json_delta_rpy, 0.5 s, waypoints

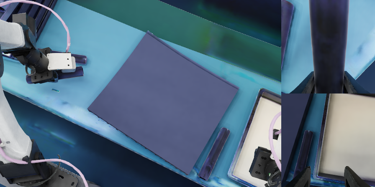R 290 -274 203, 51 8 -86, 14 -99 -1, 41. L 278 384 92, 9 -14 -99, -81 -58 1, 31. Camera 65 -25 959, 30 14 -94, 43 -90 0

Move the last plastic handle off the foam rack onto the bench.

{"right": {"position": {"x": 0.0, "y": 0.2, "z": 0.0}, "rotation": {"roll": 0.1, "pitch": 0.1, "yaw": 0.0}}, "left": {"position": {"x": -7.8, "y": 46.4, "z": -29.4}, "rotation": {"roll": -1.6, "pitch": -0.8, "yaw": -9.0}, "grip": 0.22}}
